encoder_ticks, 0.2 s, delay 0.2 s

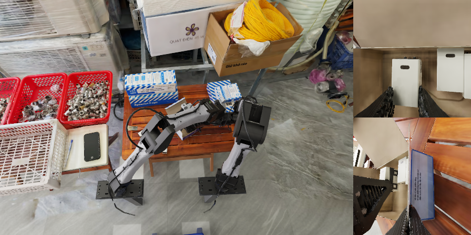R joints -20 110 58 -50 -61 -40, 312 -184 65, 21 85 -48, 34 -52 -78, 1. L joints -58 139 119 -83 -27 -91, 291 -80 52, 28 42 -86, 53 -82 -23, 24. Camera -166 -27 983, 48 -1 -88, -3 -100 -1
1818,3298,2708,1482,1351,1591,1,1387,3628,3397,1102,1737,1014,24

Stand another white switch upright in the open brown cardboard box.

1817,3298,2708,1483,1351,1589,0,1394,3559,3284,1181,1736,1021,13
